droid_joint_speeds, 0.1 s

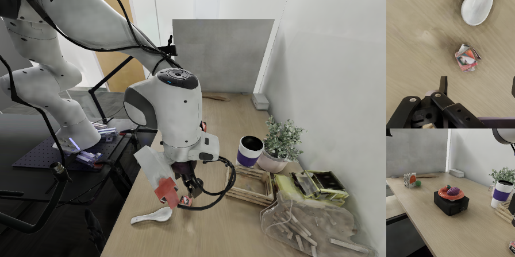R joints -15 29 -13 -104 8 131 -74, 581 -290 120, -1 -2 -100, -66 75 -1, 73. Camera 624 -523 539, -5 78 -62, 100 7 0

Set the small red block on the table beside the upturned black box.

[-0.13, 0.17, 0.13, 0.03, -0.09, 0.14, -0.72, 0.17]
